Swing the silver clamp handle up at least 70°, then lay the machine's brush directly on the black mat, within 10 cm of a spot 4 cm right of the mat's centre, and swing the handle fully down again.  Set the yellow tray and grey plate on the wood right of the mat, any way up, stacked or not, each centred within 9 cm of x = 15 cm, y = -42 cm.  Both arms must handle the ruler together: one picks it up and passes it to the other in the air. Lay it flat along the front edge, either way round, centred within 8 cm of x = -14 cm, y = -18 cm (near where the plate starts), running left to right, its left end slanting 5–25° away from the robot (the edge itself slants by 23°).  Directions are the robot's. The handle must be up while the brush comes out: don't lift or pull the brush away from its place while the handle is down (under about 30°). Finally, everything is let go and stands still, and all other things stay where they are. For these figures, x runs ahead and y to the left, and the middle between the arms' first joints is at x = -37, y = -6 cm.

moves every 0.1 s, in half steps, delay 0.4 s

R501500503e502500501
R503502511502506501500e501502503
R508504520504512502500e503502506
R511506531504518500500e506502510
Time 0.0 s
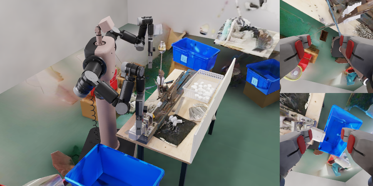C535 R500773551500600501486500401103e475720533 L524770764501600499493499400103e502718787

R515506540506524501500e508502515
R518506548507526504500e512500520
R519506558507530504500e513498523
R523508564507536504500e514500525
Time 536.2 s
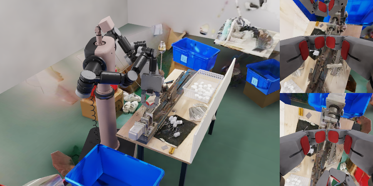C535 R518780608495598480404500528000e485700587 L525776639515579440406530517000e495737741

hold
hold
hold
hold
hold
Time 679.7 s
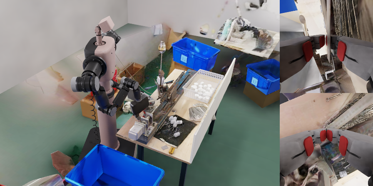C535 R507832634514596522579475557009e450763582 L531820678585514450501596528012e407764755

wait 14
L501500498
hold
hold
hold
hold
L500500500500500500496
hold
L500500500500500500506
L500500500500500500507
hold
hold
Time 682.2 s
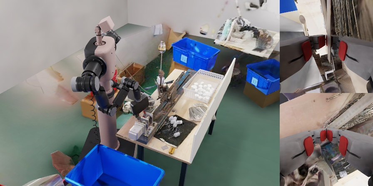C535 R507832634514596522579475557009e450763582 L531820678585514450501596528002e407764755

L500500500500500500506
hold
L500500500500500500505
L500500500500500500505
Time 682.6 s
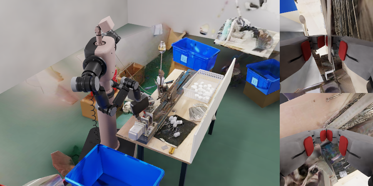C535 R507832634514596522579475557009e450763582 L531820678585514450501596528005e407764755

hold
L500500500500500500506
L500500500500500500507
hold
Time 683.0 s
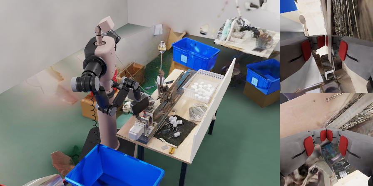C535 R507832634514596522579475557009e450763582 L531820678585514450501596528006e407764755

hold
hold
hold
hold
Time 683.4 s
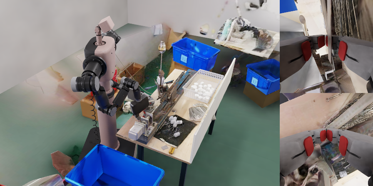C535 R507832634514596522579475557009e450763582 L531820677585514450501596528006e407764755

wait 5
L501500498
hold
hold
hold
hold
L499500502500500500508
L498500504500500500508
L496502503
L496502503
L496500503
L495500504
L495502504
L496502503500500500510
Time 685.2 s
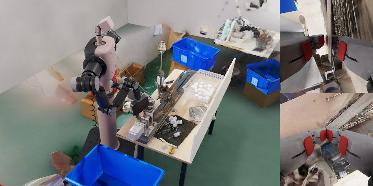C535 R507832634514596522579475557009e450763582 L530820678585514450501596528013e406764756

L496500503500500500507
L496500503
L495502502
L495502502
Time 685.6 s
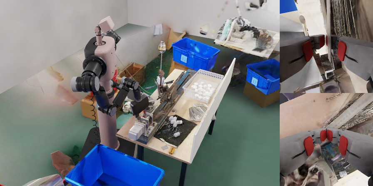C535 R507832634514596522579475557009e450763582 L530820678585514450501596528018e406763756

L496502503
L495500504
hold
L497500501498496499506
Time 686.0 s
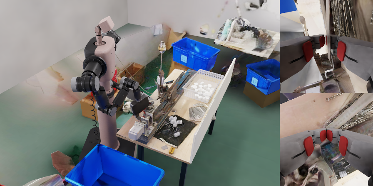C535 R507832634514596522579475557009e450763582 L529821679585514450501596528019e406763757

L497500501
L496502500e501502503
L496500503500496500500
L495500502
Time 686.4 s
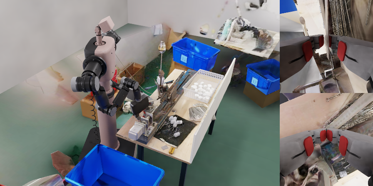C535 R507832634514596522579475557009e450763582 L528821680586514451500596527021e405763757

L495502502500496500500
L495502502
L495500502498496499500e504502502
L495500502
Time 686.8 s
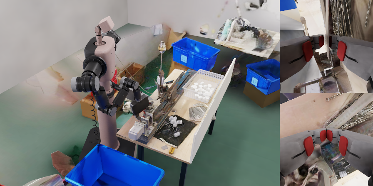C535 R507832634514596522579475557009e450763582 L527821680587513453500596527020e405763756

L494502499500498500500
L497500501501496498500
L495500502
L495502502500496500500
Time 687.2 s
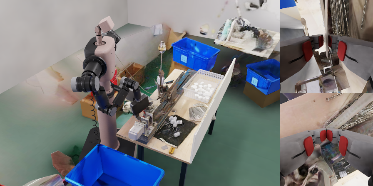C535 R507832634514596522579475557009e450763582 L526821680588513455499597526022e405763755

L496500503
L496500500498496499505
L495502502
L496502500500498500500
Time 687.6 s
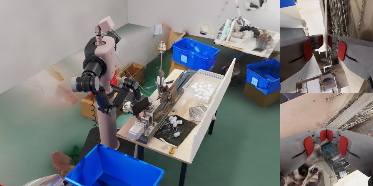C535 R507832634514596522579475557009e450763582 L525821681590512457500596527018e405763754

L495500502500496500506
L495500502
L496502500500496500500
L497500501
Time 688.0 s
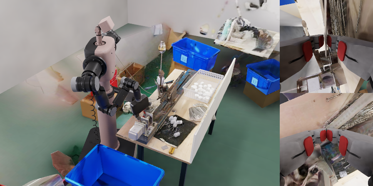C535 R507832634514596522579475557009e450763582 L524821681590512459499597526024e405762752

L495500502498496499500e504502500
L495500502
L494502499500498500500
L496500503
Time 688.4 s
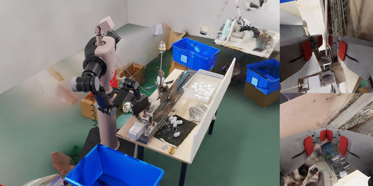C535 R507832634514596522579475557009e450763582 L523821681591511461499597526022e405762751

L495500502500496500505
L496500500
L496502500498496499500
L495502502498496499506
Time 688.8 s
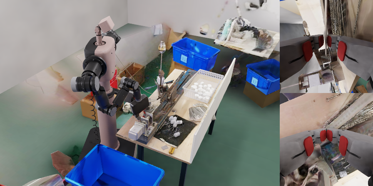C535 R507832634514596522579475557009e450763582 L522821681592511463499597525026e406762750

L496500500
L497500501500496500500
L496500503500496500507
hold
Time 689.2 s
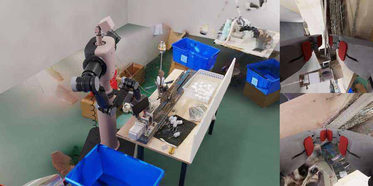C535 R507832634514596522579475557009e450763582 L521822682593510466498597525025e406762748

hold
L500500500500500500505
hold
hold
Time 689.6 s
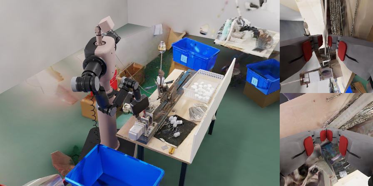C535 R507832634514596522579475557009e450763582 L520822682594510467498597524023e407762747

hold
hold
L500500500500500500506
hold
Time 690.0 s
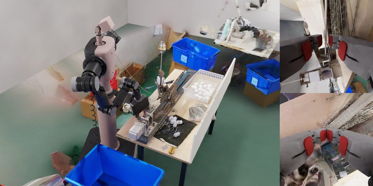C535 R507832634514596522579475557009e450763582 L520822682594510467498597524027e407762747

hold
L500500500500500500506
hold
hold
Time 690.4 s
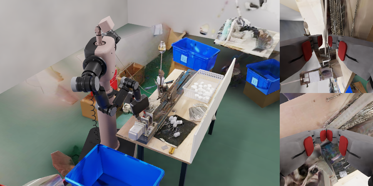C535 R507832634514596522579475557009e450763582 L520822682594510467498597524020e407762747

L500500500500500500506
hold
hold
hold
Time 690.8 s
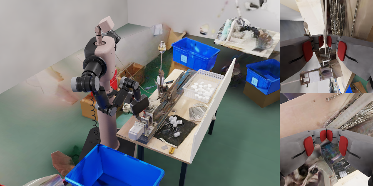C535 R507832634514596522579475557009e450763582 L520822682594510467498597524028e407762747

hold
hold
hold
hold
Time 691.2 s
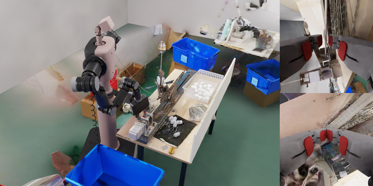C535 R507832634514596522579475557009e450763582 L520822682594510467498597524021e407762747

L500500500500500500505
hold
hold
L500500500500500500506
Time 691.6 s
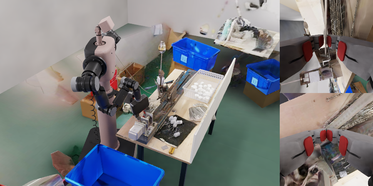C535 R507832634514596522579475557009e450763582 L520822682594510467498597524027e407762747

hold
hold
L500500500500500500506
hold
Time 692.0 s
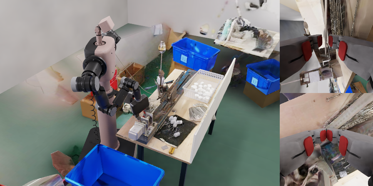C535 R507832634514596522579475557009e450763582 L520822682594510468498597524025e407762747

hold
L500500500500500500505
hold
hold
